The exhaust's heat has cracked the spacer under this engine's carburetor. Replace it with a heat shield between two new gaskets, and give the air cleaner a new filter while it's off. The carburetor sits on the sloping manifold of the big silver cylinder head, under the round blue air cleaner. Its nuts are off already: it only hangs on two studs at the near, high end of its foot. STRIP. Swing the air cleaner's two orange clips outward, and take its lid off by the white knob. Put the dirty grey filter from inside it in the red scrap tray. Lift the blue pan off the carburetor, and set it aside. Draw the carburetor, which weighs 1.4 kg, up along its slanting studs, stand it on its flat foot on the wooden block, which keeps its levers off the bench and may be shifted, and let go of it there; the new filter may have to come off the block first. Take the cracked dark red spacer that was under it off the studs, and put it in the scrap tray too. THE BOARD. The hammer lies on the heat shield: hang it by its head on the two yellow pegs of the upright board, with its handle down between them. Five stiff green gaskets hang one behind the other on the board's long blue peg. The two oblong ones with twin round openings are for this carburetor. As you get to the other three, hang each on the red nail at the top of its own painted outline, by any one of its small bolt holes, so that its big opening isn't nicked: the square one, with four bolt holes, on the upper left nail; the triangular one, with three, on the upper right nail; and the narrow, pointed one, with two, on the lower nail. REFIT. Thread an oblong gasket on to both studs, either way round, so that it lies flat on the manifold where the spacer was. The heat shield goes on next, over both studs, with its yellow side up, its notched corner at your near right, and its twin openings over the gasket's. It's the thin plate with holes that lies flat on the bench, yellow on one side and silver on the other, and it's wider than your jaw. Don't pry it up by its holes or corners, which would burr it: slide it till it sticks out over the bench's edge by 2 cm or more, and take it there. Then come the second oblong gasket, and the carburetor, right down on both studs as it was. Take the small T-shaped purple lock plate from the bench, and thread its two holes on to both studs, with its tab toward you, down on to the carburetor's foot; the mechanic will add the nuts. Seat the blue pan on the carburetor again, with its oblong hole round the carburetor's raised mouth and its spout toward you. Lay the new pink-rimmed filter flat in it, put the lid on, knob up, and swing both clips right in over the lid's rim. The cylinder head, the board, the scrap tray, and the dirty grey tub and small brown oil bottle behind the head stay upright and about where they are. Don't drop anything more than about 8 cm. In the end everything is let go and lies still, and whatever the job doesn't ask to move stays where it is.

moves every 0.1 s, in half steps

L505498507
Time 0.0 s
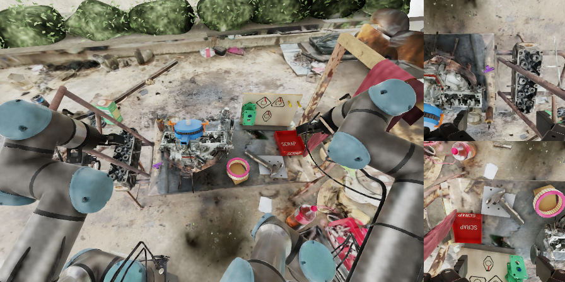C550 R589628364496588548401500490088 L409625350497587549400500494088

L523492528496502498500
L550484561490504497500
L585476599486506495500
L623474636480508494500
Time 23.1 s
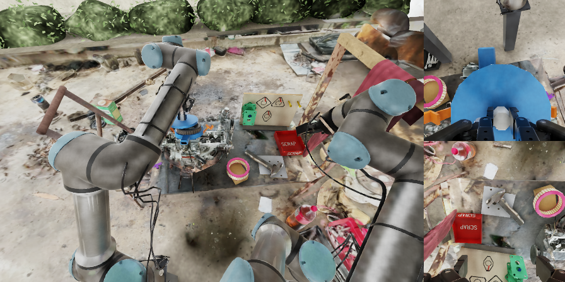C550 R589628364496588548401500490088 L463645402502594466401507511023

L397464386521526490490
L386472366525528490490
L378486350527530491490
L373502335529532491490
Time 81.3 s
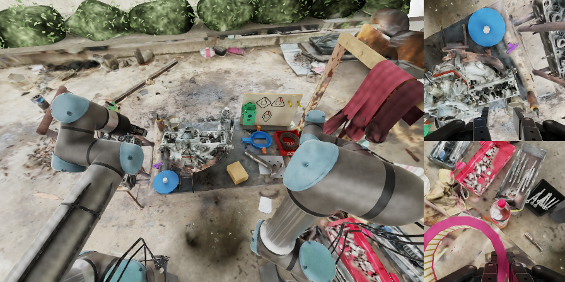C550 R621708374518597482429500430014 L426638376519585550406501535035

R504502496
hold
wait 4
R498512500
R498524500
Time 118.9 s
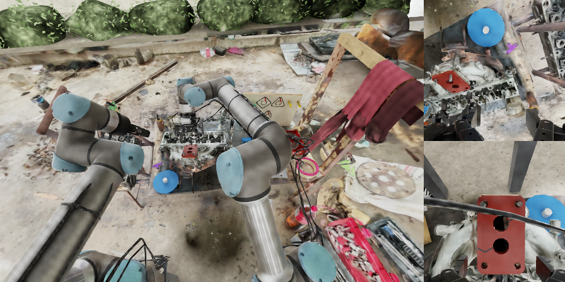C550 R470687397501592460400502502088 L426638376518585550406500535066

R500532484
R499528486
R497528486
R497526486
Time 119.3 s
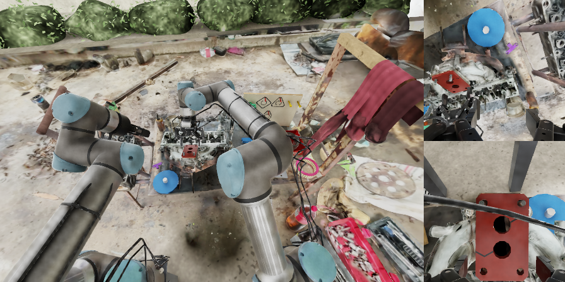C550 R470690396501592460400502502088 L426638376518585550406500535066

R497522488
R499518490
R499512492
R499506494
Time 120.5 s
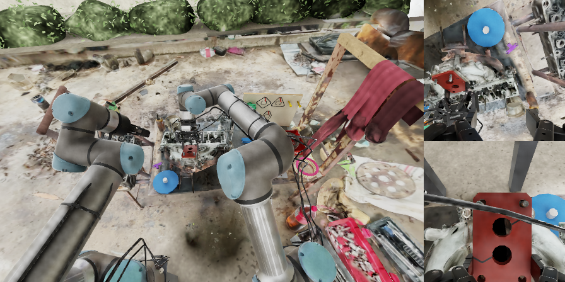C550 R470693394501592460400502502073 L426638376518585550406500535066

R500500502500500500460
hold
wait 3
R502496502
R501488506
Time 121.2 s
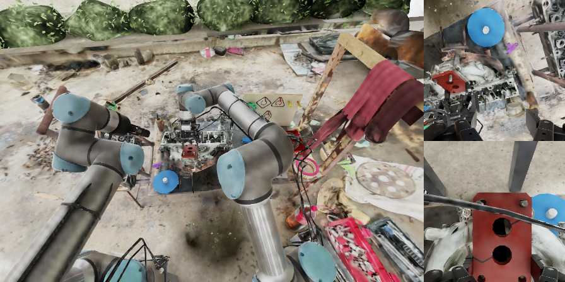C550 R470693394501592461400502502073 L426638376518585550406500535066

R501476510
R501468514
R501472512
R501468514
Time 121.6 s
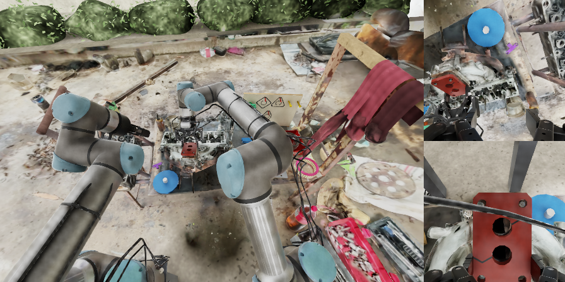C550 R470690395501592460400502502073 L426638376518585550406500535066

R501466514
R501468514
R501466514
R500466516
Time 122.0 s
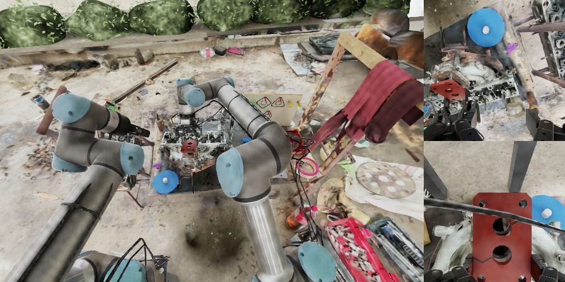C550 R470686397501592460400502502073 L426638376518585550406500535066

R501474512
R501482508
R502490504
R502494502
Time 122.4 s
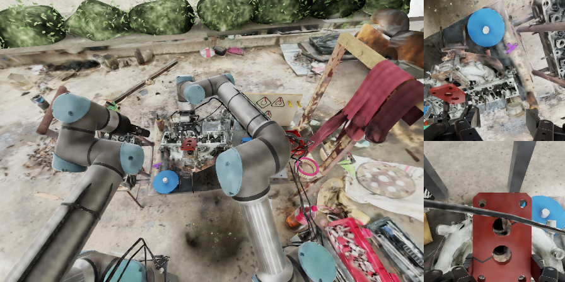C550 R470683398501592460400502502073 L426638376518585550406500535066

hold
hold
R517484508504504498490
R558448524517514490490
R620392544534532479490
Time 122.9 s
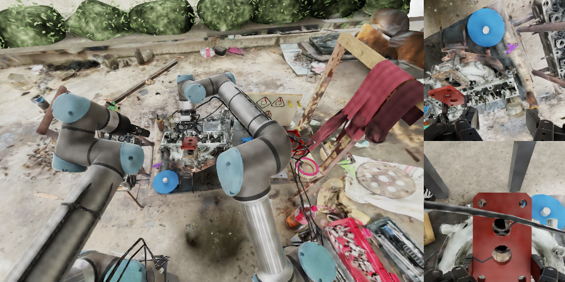C550 R472681399501593462400503504073 L426638376518585550406500535066

R687332558553552469490
R666350550547546474490
R709316546559560470490
R658362529544546478490
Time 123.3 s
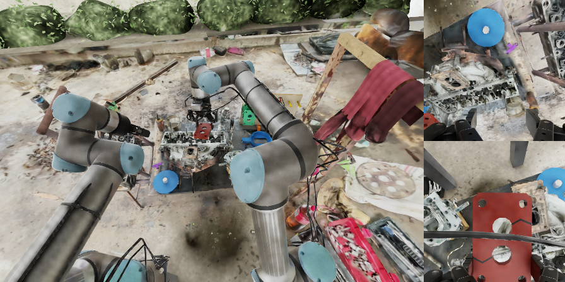C550 R493663406507598481404512525073 L426638376518585550406500535066

R695334521555558473490
R714318509559564472490
R675352503548554477490
R674354493548554479490
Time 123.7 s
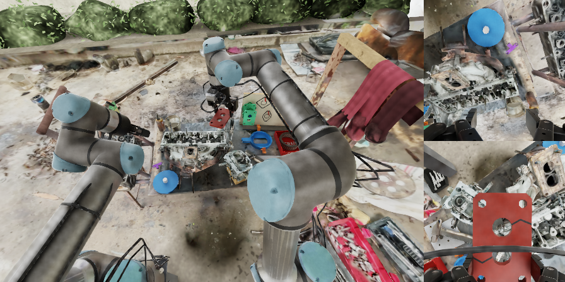C550 R516643408516599500414513550073 L426638376518585550406500535066

R638384487540544484490
R598418487529532489490
R561448490519520494490
R533472493510510497490
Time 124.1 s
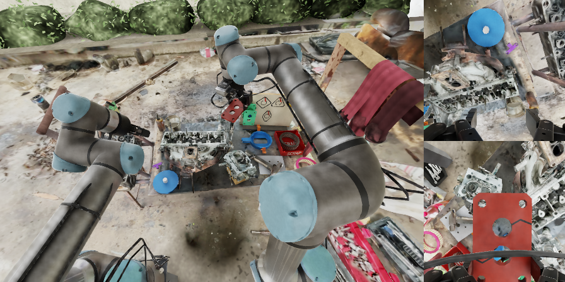C550 R529633407522597510423511563073 L426638376518585550406500535066

R517486496506504499490
R508492497
R504496498
hold
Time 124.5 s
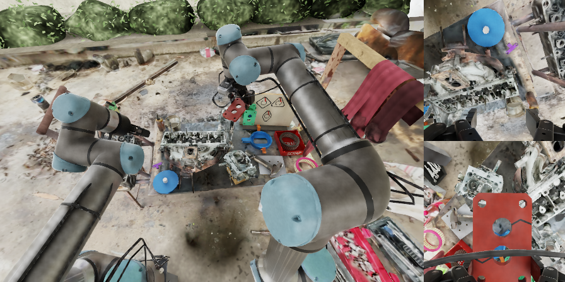C550 R531631407523597512424510565073 L426638376518585550406500535066

hold
hold
R503506506
R516520524502504500490
R540540548504506498490
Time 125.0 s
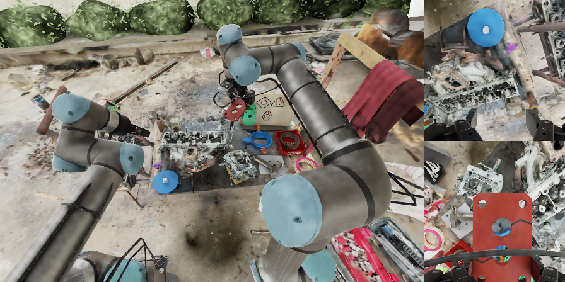C550 R532631408523597513425509565073 L426638376518585550406500535066

R567568579506510497490
R600598606511514495490
R635624626513518493490
R668646637517522492490
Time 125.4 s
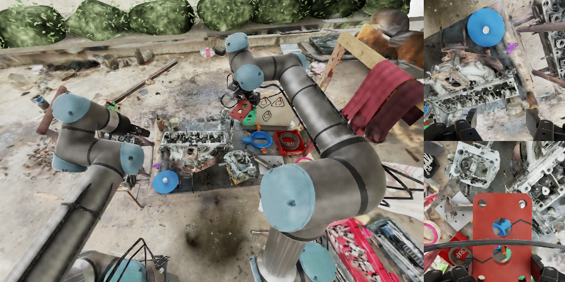C550 R542641419525596516428507570073 L426638376518585550406500535066

R638620608513518493490
R663632604515520491490
R686644596515524489490
R652618573513518491490
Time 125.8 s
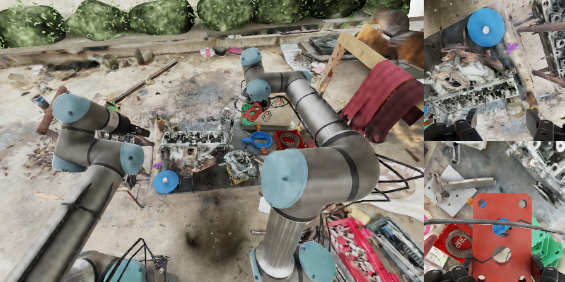C550 R562657433530593520435505576073 L426638376518585550406500535066

R680634568513522489490
R702644556515524487490
R665616540511520489490
R688628530513522487490
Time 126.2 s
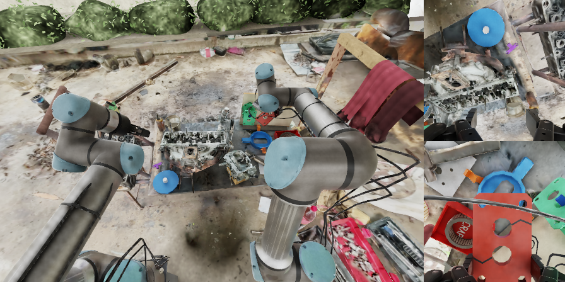C550 R583672440536591522443503582073 L426638376518585550406500535066

R699632515513524485490
R715640499513526485490
R671612494509520487490
R667608480509520489490
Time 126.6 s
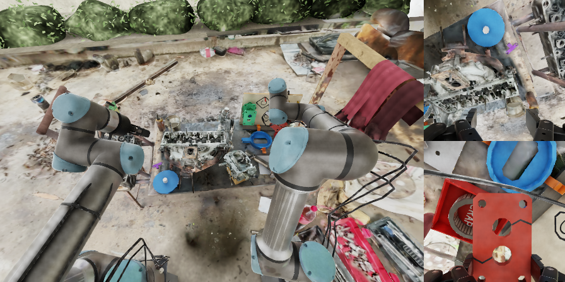C550 R607687441543587523451501587073 L426638376518585550406500535066

R656598471507520489490
R646592464507518489490
R628580462507518489490
R597562469505514492490
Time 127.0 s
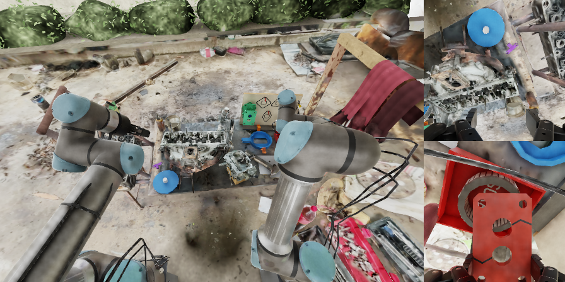C550 R624697437549584523458500591073 L426638376518585550406500535066

R564542478503508494490
R537528488
R519516494
R508512497
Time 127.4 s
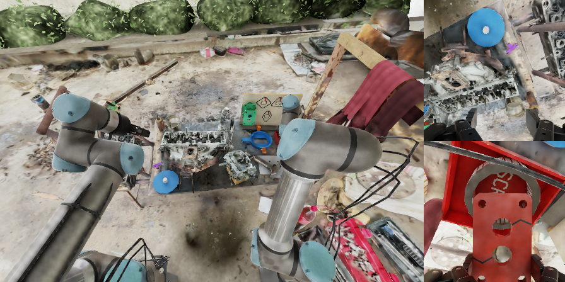C550 R630701435552583522460500592073 L426638376518585550406500535066

R504508498
R502506500
R500506500
hold
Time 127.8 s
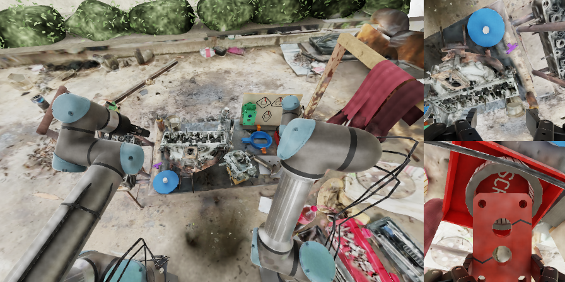C550 R631702435552583522460500592073 L426638376518585550406500535066

hold
hold
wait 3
R500508500
R500520500
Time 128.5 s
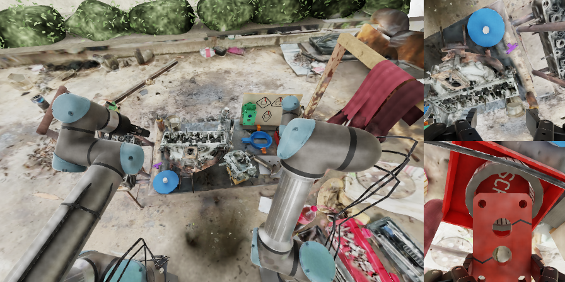C550 R631702435552583522460500592073 L426638376518585550406500535066

R500532500
R500542500
R500548500
R500540500
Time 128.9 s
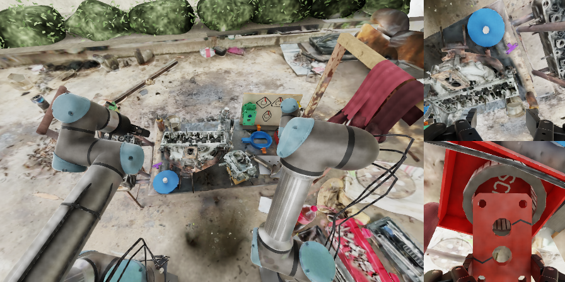C550 R631706435552583522460500592073 L426638376518585550406500535066

R500542500
R500542498
R500542498
R500540498
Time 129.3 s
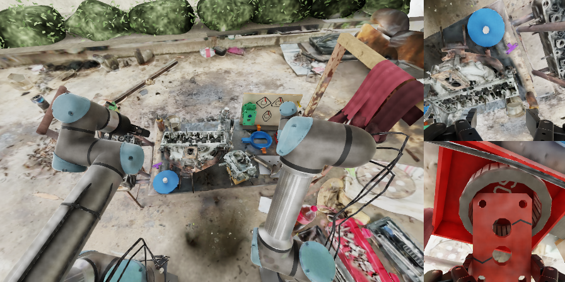C550 R631711435552583522460500592073 L426638376518585550406500535066

R500538498
R500530498
R500524498
R500516498
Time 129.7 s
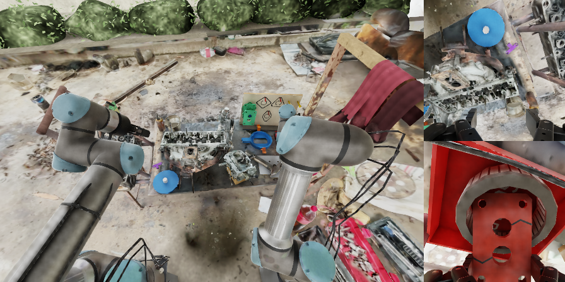C550 R631715435552583522460500592073 L426638376518585550406500535066

R500510498
R500506498500500500514
R500504498500500500512
R500502500500500500512
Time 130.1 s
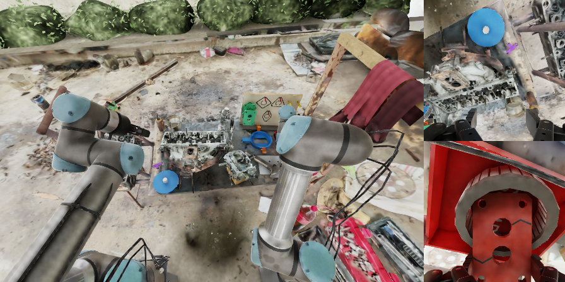C550 R631716435552583522460500592075 L426638376518585550406500535066

R500502500500500500512
R500500500500500500508
hold
hold
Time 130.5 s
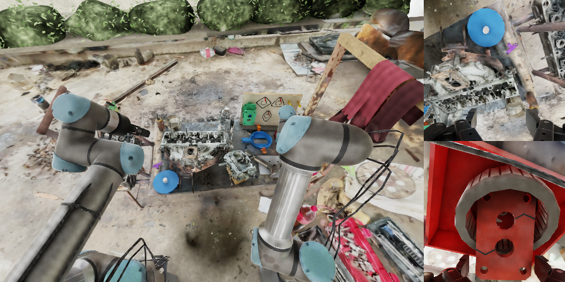C550 R631716435552583522460500592084 L426638376518585550406500535066

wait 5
R494490497
R488482495
R483472492
R479464490
